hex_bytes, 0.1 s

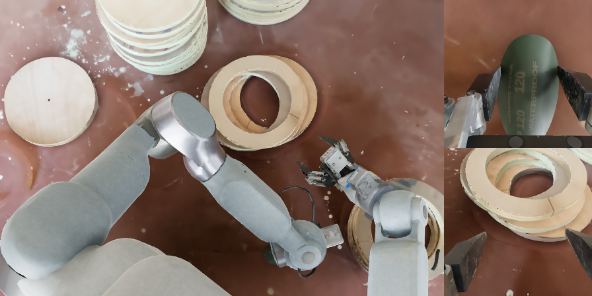R 210 1291 295, -49 64 59, 68 -15 72, 79. L 179 1398 68, 7 100 3, 30 1 -95, 55. Camera 1432, 0 97 23, 100 0 0

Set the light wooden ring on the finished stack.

8008008008008008003997337747837F28157A9DCC
